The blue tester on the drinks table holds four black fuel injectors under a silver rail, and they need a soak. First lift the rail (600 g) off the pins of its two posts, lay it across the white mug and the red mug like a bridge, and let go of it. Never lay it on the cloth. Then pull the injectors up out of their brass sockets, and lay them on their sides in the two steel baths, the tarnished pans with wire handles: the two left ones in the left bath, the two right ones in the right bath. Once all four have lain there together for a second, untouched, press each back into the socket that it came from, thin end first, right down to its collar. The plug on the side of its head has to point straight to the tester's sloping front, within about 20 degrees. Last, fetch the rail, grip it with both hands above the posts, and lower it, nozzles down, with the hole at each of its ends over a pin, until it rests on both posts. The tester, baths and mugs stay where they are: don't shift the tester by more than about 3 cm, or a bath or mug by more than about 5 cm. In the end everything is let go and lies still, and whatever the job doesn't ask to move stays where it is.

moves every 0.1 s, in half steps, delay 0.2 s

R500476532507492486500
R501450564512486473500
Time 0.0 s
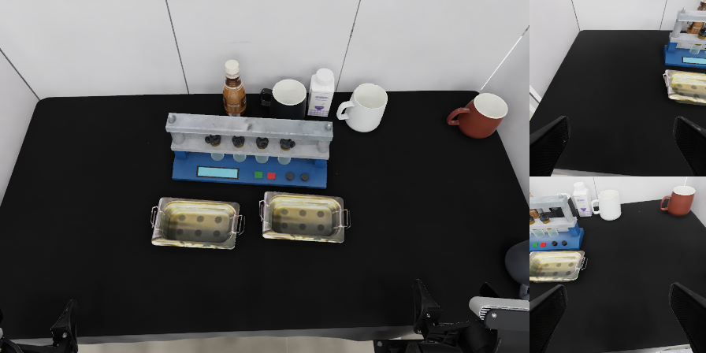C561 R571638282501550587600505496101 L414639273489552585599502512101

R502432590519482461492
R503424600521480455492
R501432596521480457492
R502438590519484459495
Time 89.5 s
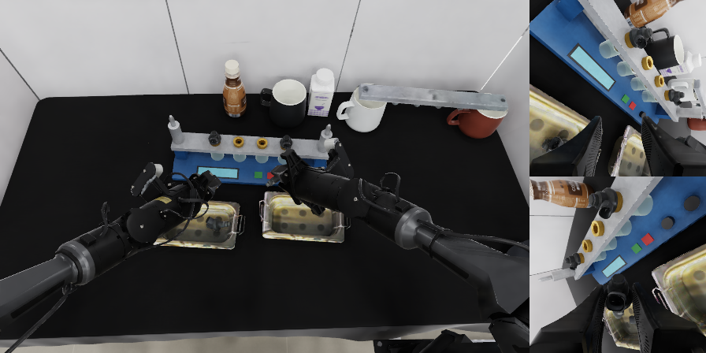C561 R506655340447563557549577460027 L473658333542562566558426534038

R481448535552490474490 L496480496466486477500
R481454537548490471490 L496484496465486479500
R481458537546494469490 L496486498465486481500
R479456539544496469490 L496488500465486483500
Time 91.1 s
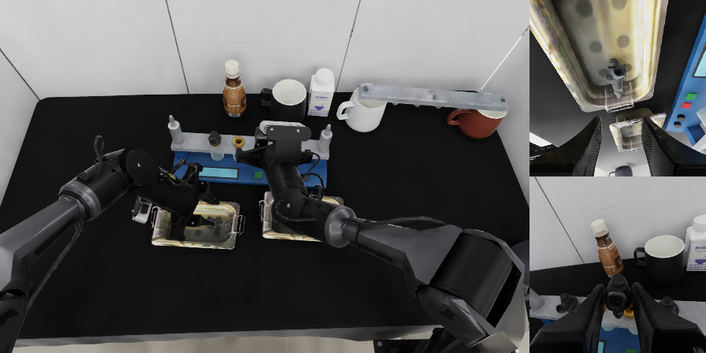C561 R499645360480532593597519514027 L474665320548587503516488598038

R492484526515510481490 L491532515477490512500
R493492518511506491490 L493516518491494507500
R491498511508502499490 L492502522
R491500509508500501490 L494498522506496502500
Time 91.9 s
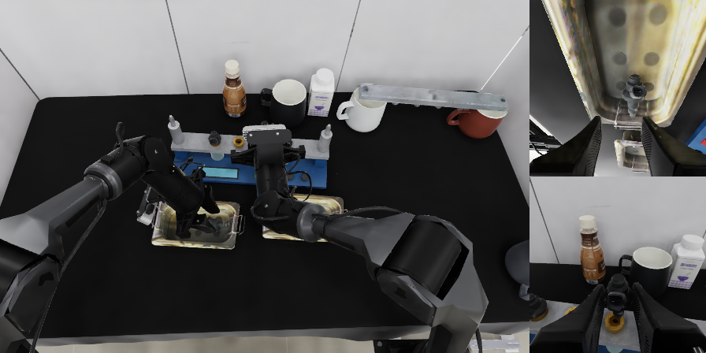C561 R499651366492526596600497509027 L473671319543589485510511599038

R494496506506500502490 L499500510
R494492506506498502490 L500500504
R494486506506498504490
R494482506506498504490
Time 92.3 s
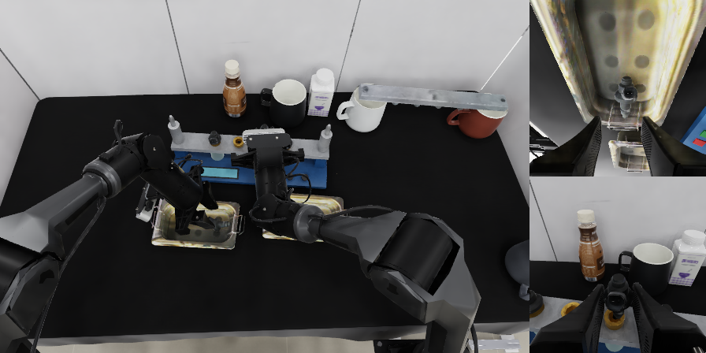C561 R500654366493526596600497508027 L473671321543590488509510599038

R492480505506498504490
R492480505506498502490
R492480503506498502490
R494482504506500504490
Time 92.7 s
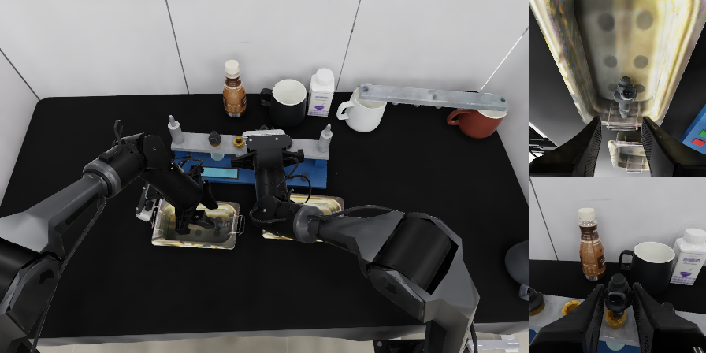C561 R499654366492526596600497509027 L473671321543590488509509599038

R496484504504500504490
R498486504
R498492502
R500494502
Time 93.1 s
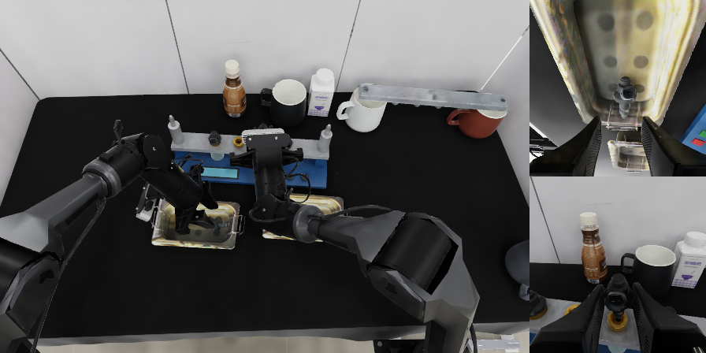C561 R499653366492524597600498509027 L473671321543590488509509599038

R500496500
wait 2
R500504502 L506514500500500496500
R502512502 L512528503501500492500
R500516502 L514542501501500490500
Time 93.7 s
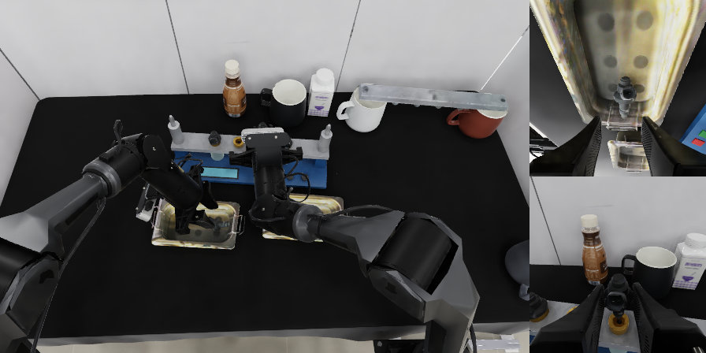C561 R498653366492524597600499509027 L473671321543590488509509599038

R502520502502500498490 L514552501501500488500
R504520500 L510548499501500488500
R504518500 L506542498499500488500
R506526498 L506532496499498490500
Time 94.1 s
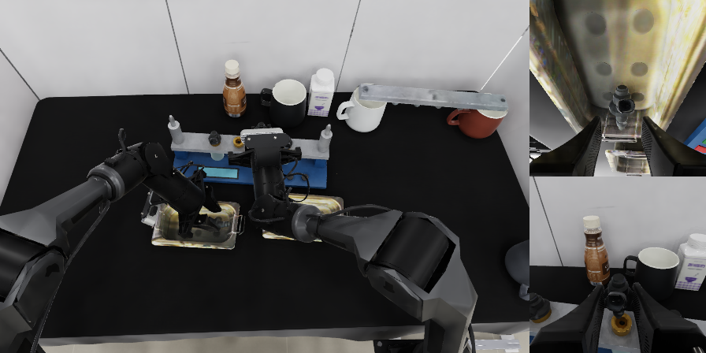C561 R498653367491522597600499510027 L474678322547588489510507599038

R506534498496502498490 L504524498499498492500
R506540496492502495490 L504516496
R506542494490500495490 L504510496
R506544494490500495490 L502508496
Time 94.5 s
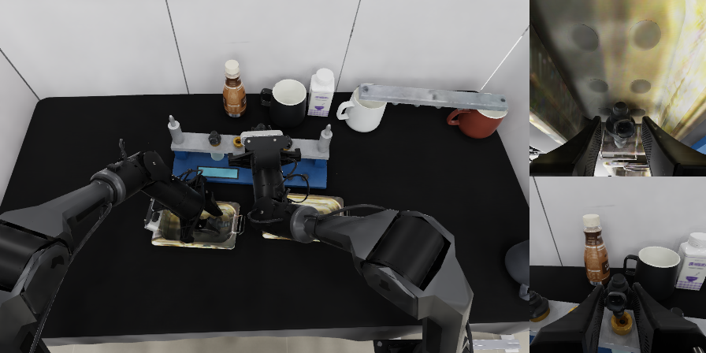C561 R498654367491522597600499510027 L474682322551586490509506599038

R506550494488500495490 L502506496
R507564492488500495490 L502506496
R507576490486500493490 L502506496
R507594486482500493490 L502504496498500498461
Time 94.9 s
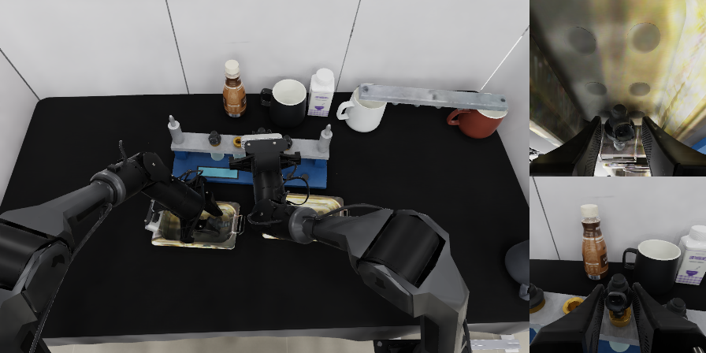C561 R498658367491524597600498509027 L474683322551585490509505599038

R511608483479500490490 L502504496498500498461
R514610479477498490490 L502502498498500498474
R514614477475498488490 L502502498498500500474
R514606477475498488490 L500502498500500500474
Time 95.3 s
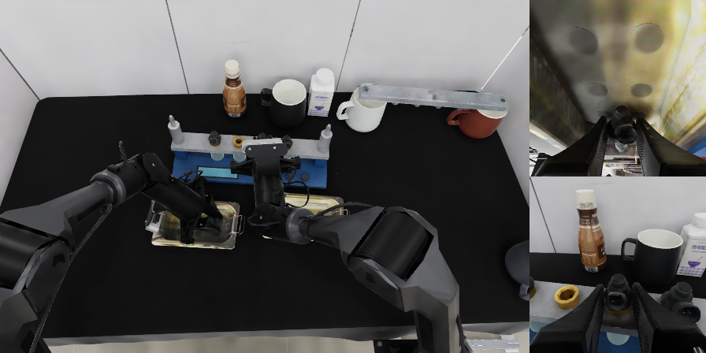C561 R498663367492525597600498509027 L475683322552585490509506599027

R514604477475498488490
R509582481479498490490
R507566484482498493490
R507556486484500493490
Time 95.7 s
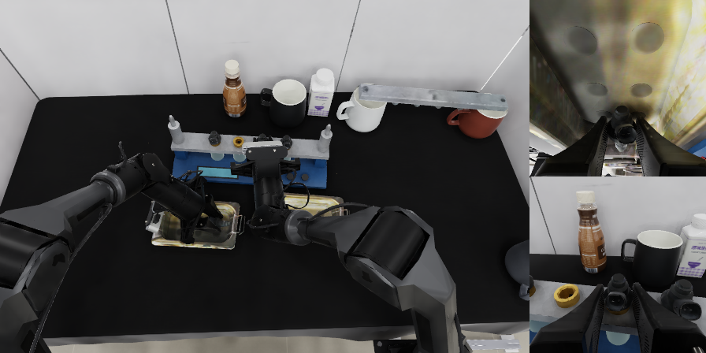C561 R498663367492523597600498509027 L475683322552585490509506599027

R505548490488500495490
R505546490488498495490
R505542492488500495490
R505536492490500495490
R502530494492500495490
R502524496494500498490
R504520496
R504514498496500500490
R502514498
R502516496
R500516496
R500516496
R502514496
R502514496
R502514496
R502514496
R502514496
R500512496
R500512498
R502512498
R502510498
R500510498
R500510498
R500510498
R500508498
R502508498
R502508498
R500498498500500500514
R500490498500500500512
R500490500500500500510
R500486502
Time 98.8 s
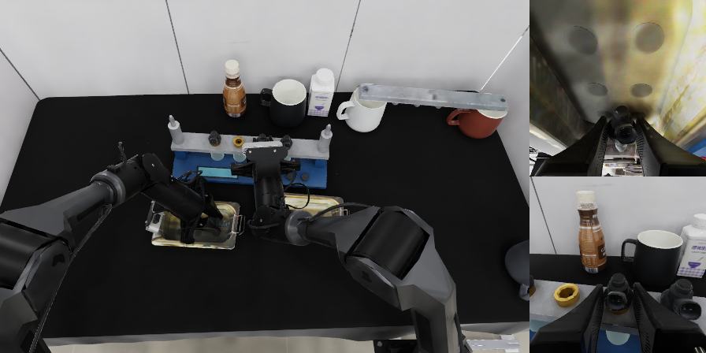C561 R498664367491523597600498509033 L475683322553585490509506599027

R507482486
R512476471
R518472449 L498488500500500502490
R519464433 L494476500500500504490
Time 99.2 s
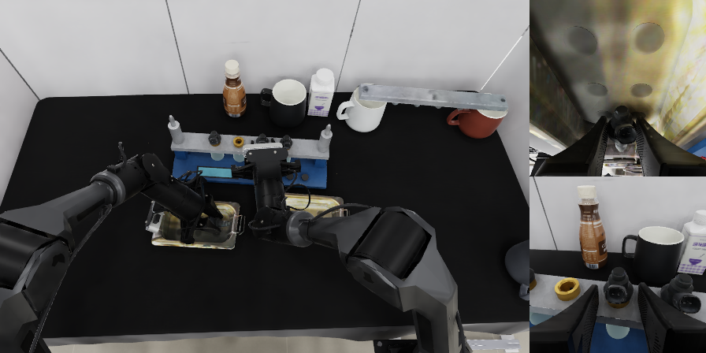C561 R499664365491525596599497510038 L475683322553585490509506599027

R524442438513500489500 L492454501501502512490
R530420448520496475500 L492432503503502518490
R546406467526494466500 L497424512519506509490
R562404478529494462500 L501428516534512498490
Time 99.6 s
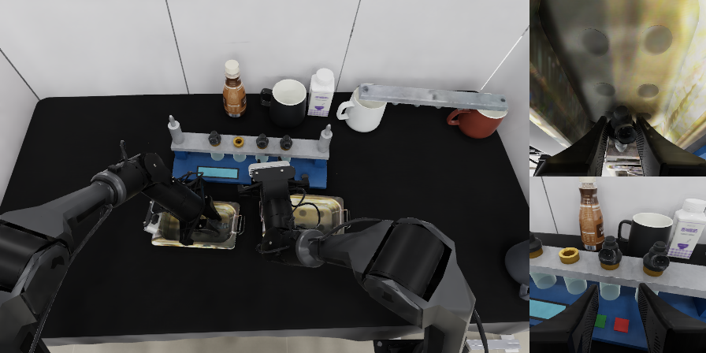C561 R503665354491529595599492512038 L474682320548587488510508599027

R549422491526496474500 L501446516530510494490
R554428502526496476500 L501458518530512494490
R566430509526496476500 L503458520532512494490
R574430509528496476500 L505456520536512495490
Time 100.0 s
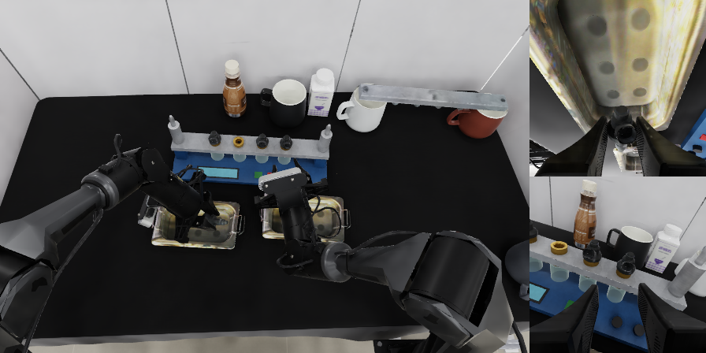C561 R511659348491526596594472517038 L473675320545589494516498599027

R577434514528494476505 L507454521536512495490
R579436516528494476505 L506454523536512495490
R581438518528494476500 L506454525536514495490
R555440516523494484500 L506458523528510494490
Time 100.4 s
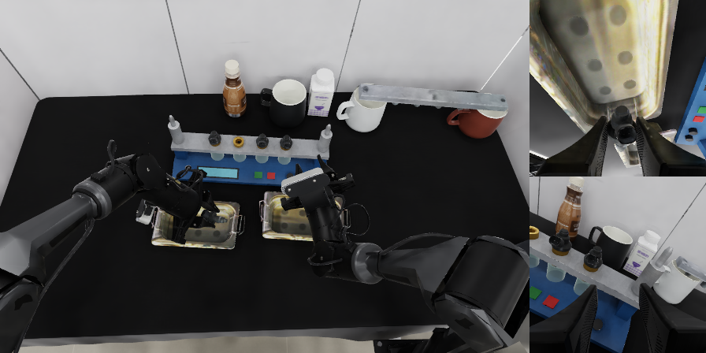C561 R525657348491522597588457519041 L473672321546589504524483596027

R553444518523494484500 L506458523528508494490
R561446520523494482500 L508456523530508494490
R575450523524494480500 L510452523534510494490
R553450520523494486500 L508456523528508494490
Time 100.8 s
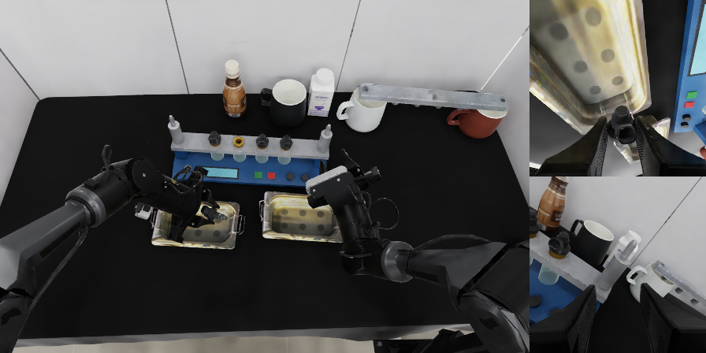C561 R537655350490519598582445519042 L473669323547588513531471591027

R551452520523492486500 L508454525528508496490
R560452524523492484500 L508454525530508496490
R574450527526492480500 L508450527534510496490
R551448522525492486500 L506456525530508496490
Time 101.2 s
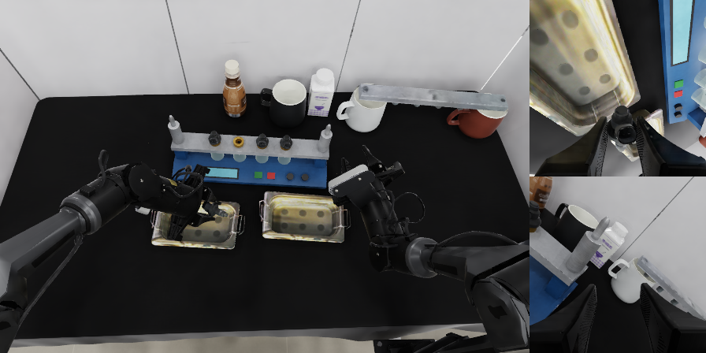C561 R548655352489518598574436520042 L474667324548585520536460584027

R550450524525492486500 L508454525530508496490
R558456528525492482500 L508452527532508496490
R572460533526492478500 L510450529534510498490
R550458532523490484500 L508454527528506498490
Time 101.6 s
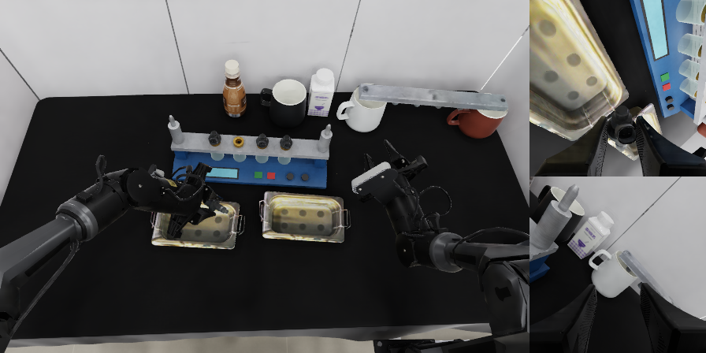C561 R560654355488515598567428519042 L475664326548583528542450575027

R550456534523490482500 L508452527530506498490
R557460538524490480500 L506452527532508498490
R571462541524490476500 L506448530536510501490
R552460534524492480500 L506452527530506498490
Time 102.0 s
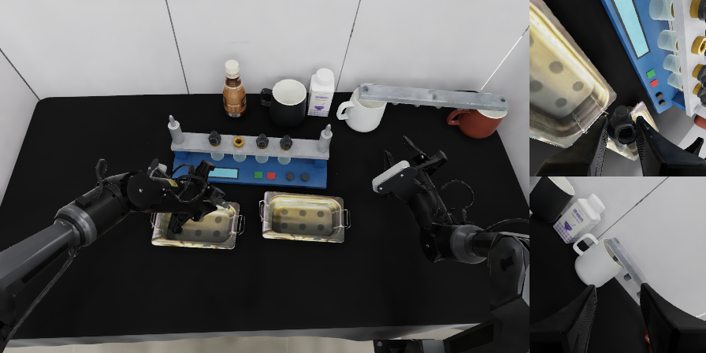C561 R571655358487514598559422519042 L476662328549580535547442566027

R552462534522490475505 L508450529530506500490
R559464538522490471505 L508450529532506500490
R571468545521490465500 L508448531536508503490
R550466536520492473500 L504452528530506500490
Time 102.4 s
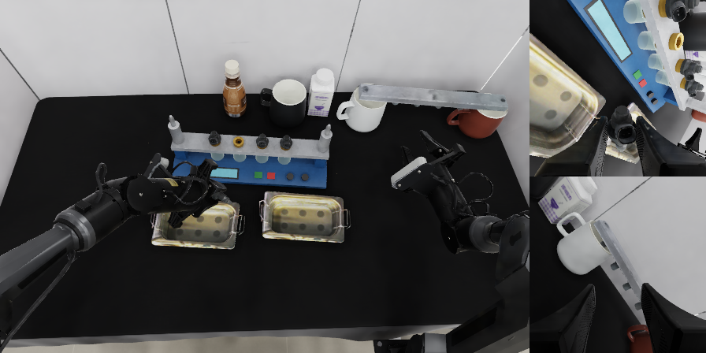C561 R582657363485513598550415518046 L477659331549576542553435555027

R549470538520490471500 L506450530530506502490
R557476544520490467500 L508448533534506502490
R565476549521488463500 L508446535538508505490
R562482555523488460500 L507442539543510509490
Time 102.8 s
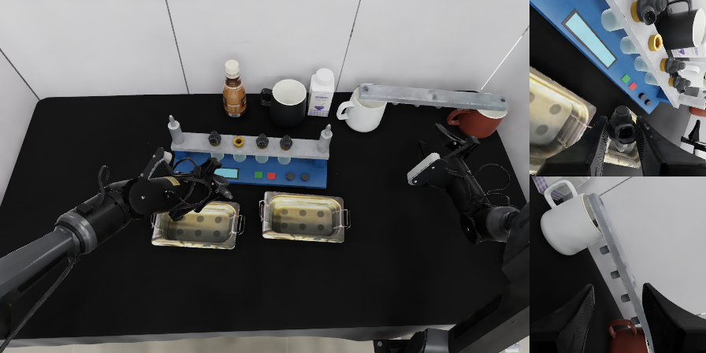C561 R592659368484512598537409518047 L478657334549572549558431543027

R556488560523486456500 L509440541545510509490
R541484549523488464500 L507446537538506507490
R524486552523486464505 L507448539539506511490
R514492557525484458505 L509448543543508513490
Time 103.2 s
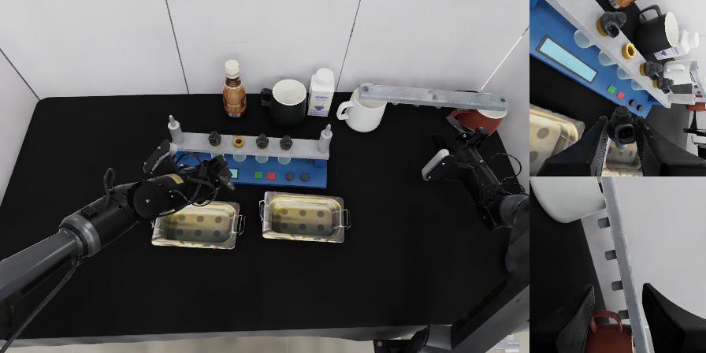C561 R602663376481512597518403515047 L480653338549565558565428525027

R507482545522486468500 L511446549549510520490
R500472526520490479500 L510444553551508522490
R495462514517492491500 L510442555553506522490
R495458512517494493500 L512438557552506524490
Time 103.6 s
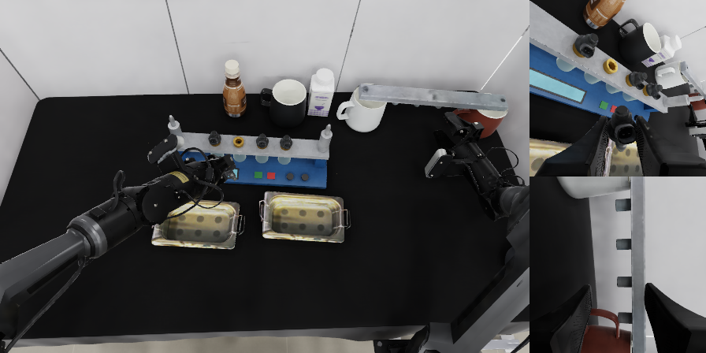C561 R606668383477511597501401512051 L481650342547558567573432508027

R495456510516494495500 L512440557552504526490
R493456510516494495500 L510440557550502526490
R495464508512496495500 L506444555548498527490
R496474504508496497500 L506446553548498527490
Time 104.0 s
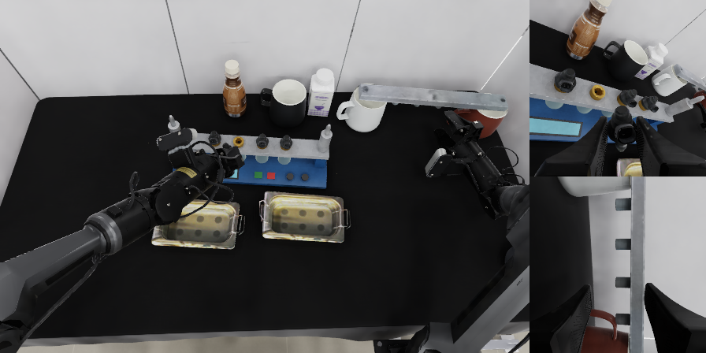C561 R606666384477509597499400509051 L483648349543548576583446487027

R498484502 L504448552546496527490
R498488500 L504450550544496529490
R500492500 L503452548544496531490
R500494500 L503454548544494533490
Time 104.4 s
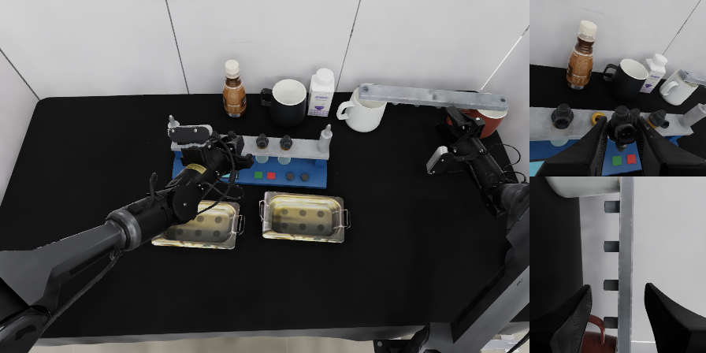C561 R606664385475506597497400505051 L485646355537539585591466476027

R500496500 L500464550538492529490
L500472550534490524490
L497482540525492514490
L496486530518494503490
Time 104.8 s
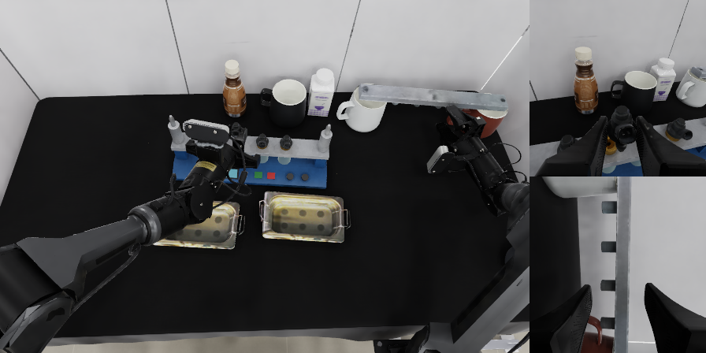C561 R606663385475505597497400505051 L486646361530529591595492471027

L496484522514494497490
L497480518512496495490
L497480516511496493490
L497480514509496493490
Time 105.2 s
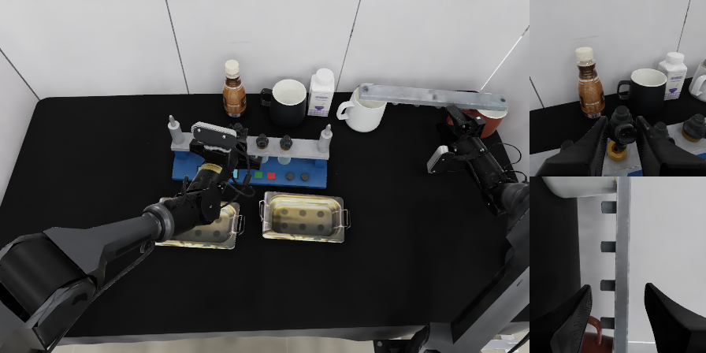C561 R606663385475505597497400505051 L486650364527527593596500472027

L495484514508496495490
L495484514508498495490
L495482514508498495490
L495474514509496493490
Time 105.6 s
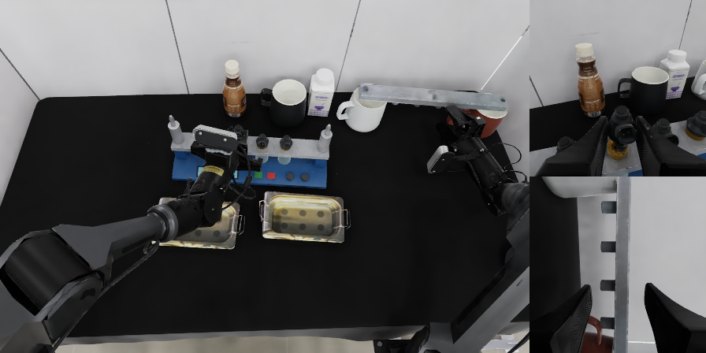C561 R606663385475505597497400505051 L487653364526526593596500473027

L493470514509496493490
L493470514508496495490
L493470514506496494490
L493470512506496494490
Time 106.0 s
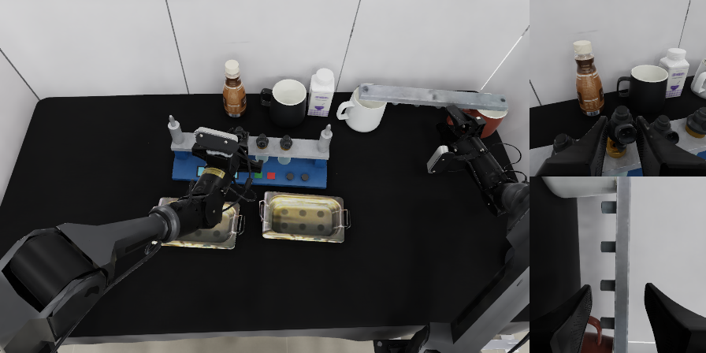C561 R606663385475505597497400505051 L487654364527525593596500472027

L493470512506496494490
L493472512506496494490
L493472512506498494490
L495478508504498496490
L498484504
L502488500
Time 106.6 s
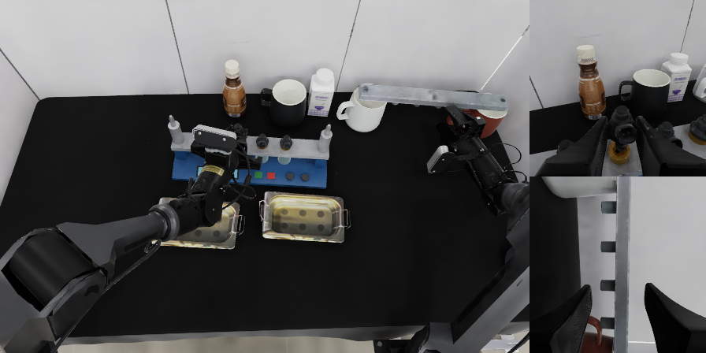C561 R606663385475505597497400505051 L486652366526523594596499474027

L502494500
hold
hold
hold
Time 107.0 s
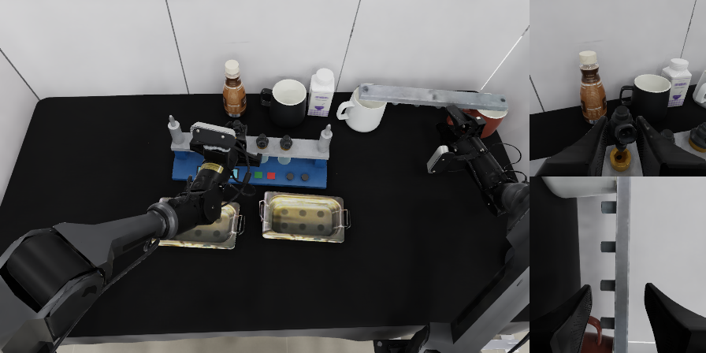C561 R606663385475505597497400505051 L486650366526522594597499474027

hold
L500508500
L500516502498500500490
L500518502
L500522502496500500490
L500522502
L498520502
L498526502
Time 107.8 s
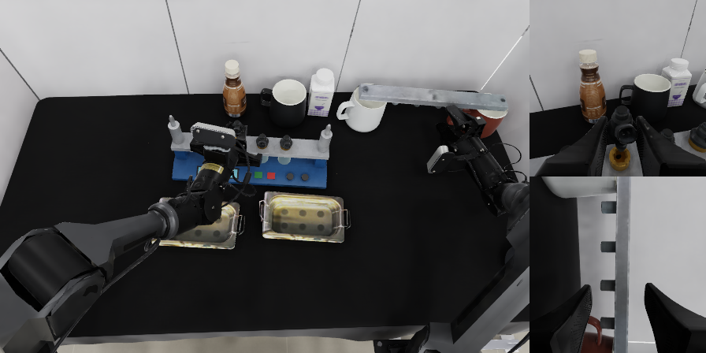C561 R606663385475505597497400505051 L486651366526522594597498474027

L498534500496502504490
R493500516502500500500 L498542498494502506490
R486500531504498500500 L498546496492502505490
R483498543508496503500 L496552494490500505490
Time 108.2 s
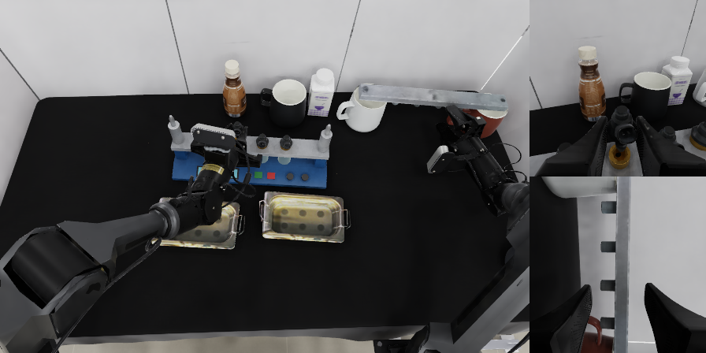C561 R606663385475505597497400504051 L486653367526523594596497474027

R484506549506496504500 L497556492489502507490
R489512547504498506500 L497570490487502507490
R489512545504498506500 L495580488485502507490
R491510539500500504488 L493602481481502509490
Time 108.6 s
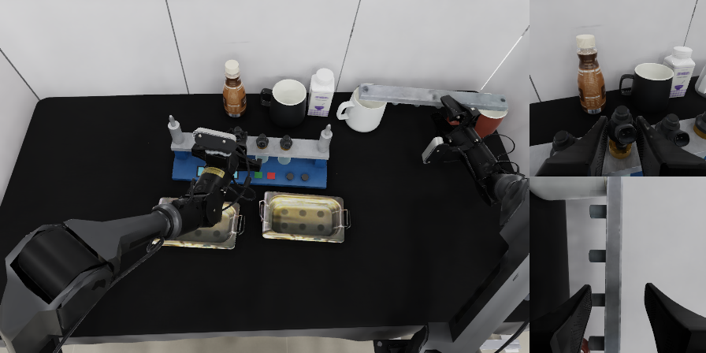C561 R603661391472500596497400500051 L486657366526526593597498474027

R493508536498502504488 L494622475475502512490
R496510524498502502494 L492614475475502512490
R499512516498502502495 L490620471473504512490
R501516512498502502495 L490630467469504514490
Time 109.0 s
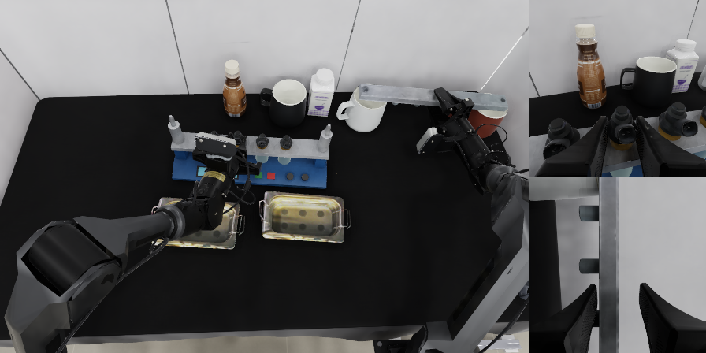C561 R601660397471498596499400497040 L486661367525526593597498474027

R501516510496502502495 L488628467469504514490
R501514508 L488624469467504514490
R502514506 L488624469467504514490
R502514504 L490622469467504514490
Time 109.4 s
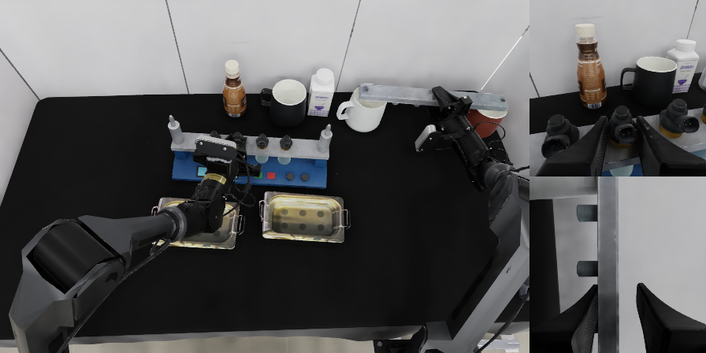C561 R600660398471498596499400498035 L486661366525524594597498474027

R502512504 L490622467467504514490
R502512504 L488624469465504514490
R502508502 L492600475473502512490
R502504500 L493580479477502508490
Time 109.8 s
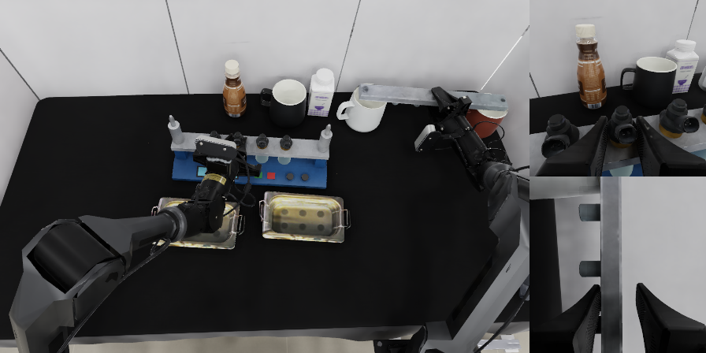C561 R600661399471499596499400498034 L486661366525523594597498474027

L495568486481502509490
L497558488485502507490
L497554488485502507490
R500500500500500500466 L499550490486502505490
R500500500500500500466 L499544492488502505490
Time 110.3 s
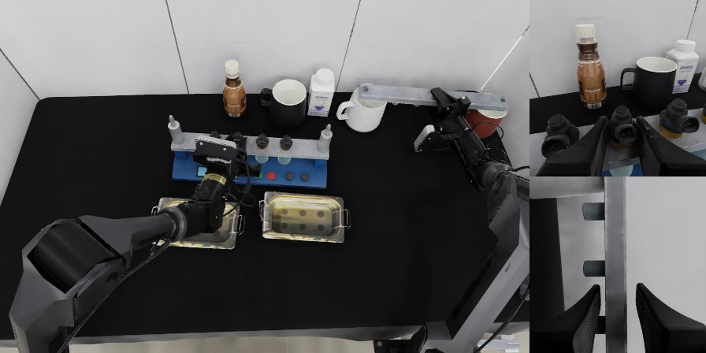C561 R601661399472499596499400499034 L486661366525523594597498474027

R500500500500500500481 L499538492490502505490
R500496500502500502484 L498532494492502503490
R500496500502500502484 L498528494492502503490
R500496500502500500483 L498522496494502502490
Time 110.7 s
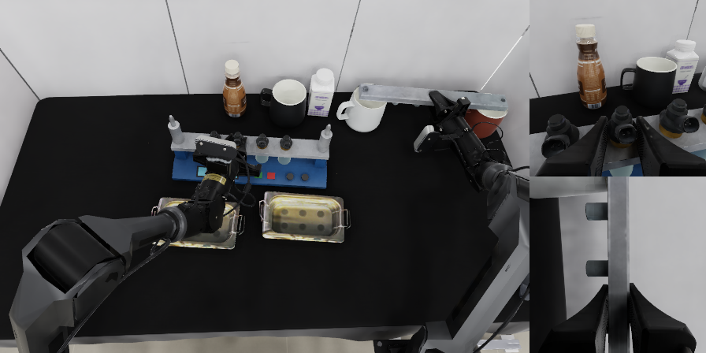C561 R601662399472500596499400499017 L486661366525523594597498474027

L498518498
L498518498
L498520496
L500520498
L500520498
L498520498
L498518498
L500518496
L500518496
L500518496
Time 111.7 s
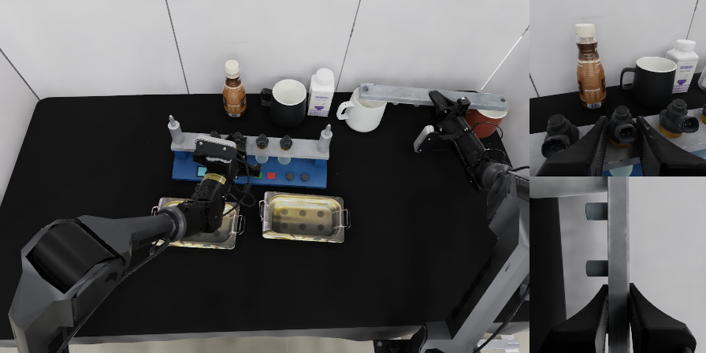C561 R601662399472499596499400499017 L486661366526524594597498474027

R500494500 L500504498498500502514
R500488500504500500490 L500492500500500500513
R500464500510500501490 L500494500500500500510
R498440502516498501490 L498492502
R498420500520498499490 L493484485
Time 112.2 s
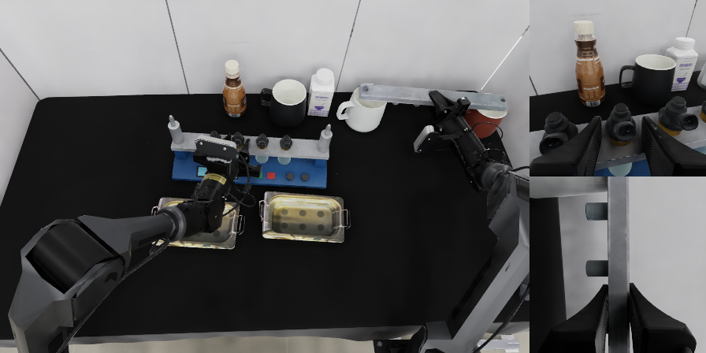C561 R601662399472499596499400499017 L486662366526525593596498473038

R498402500522498500490 L490480473
R496404500522498500490 L492484473
R496400498522496498490 L492486467
R494398498522496498490 L491486463
